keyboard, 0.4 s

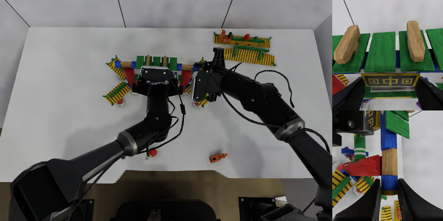R 97 557 298, -47 62 63, 4 -70 71, 20. L -24 600 299, -3 51 86, 100 8 -2, 63. Camera 750, 0 96 29, 100 0 0

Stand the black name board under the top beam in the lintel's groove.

R> x20 L> x41
